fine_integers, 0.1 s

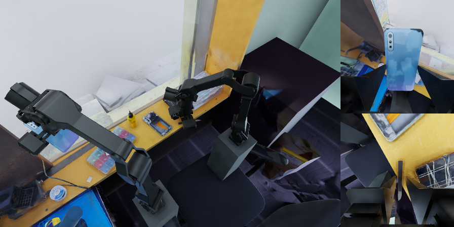R 232 -104 21, -2 -2 -100, 90 -44 -1, 22. L 316 413 332, 50 22 -84, 41 -91 0, 72. Camera -184 313 903, 46 -35 -82, -60 -80 0
23174,-10364,2089,26607,16555,-402,2180,31604,41297,33222,-28378,-6062,-8453,7200

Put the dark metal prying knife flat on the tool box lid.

23177,-10342,1105,26499,16695,-445,2338,31603,41282,33242,-28375,-6066,-8466,6903
